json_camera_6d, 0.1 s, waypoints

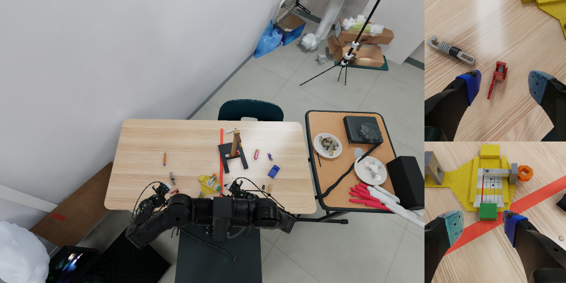R 60 267 1298, -74 -17 66, 52 -76 39, 38. L -212 275 1280, 52 -21 83, 74 60 -31, 48. Camera 1328, 0 -46 -89
{"right": {"position": [0.060, 0.267, 1.298], "rotation": [-0.429, -0.631, -0.647, 0.524, -0.757, 0.391], "gripper": 0.038}, "left": {"position": [-0.212, 0.275, 1.280], "rotation": [0.430, -0.773, -0.466, 0.737, 0.599, -0.313], "gripper": 0.048}}

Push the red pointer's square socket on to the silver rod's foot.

{"right": {"position": [0.060, 0.267, 1.298], "rotation": [-0.425, -0.635, -0.645, 0.533, -0.752, 0.389], "gripper": 0.039}, "left": {"position": [-0.220, 0.274, 1.285], "rotation": [0.523, -0.681, -0.512, 0.579, 0.725, -0.374], "gripper": 0.048}}
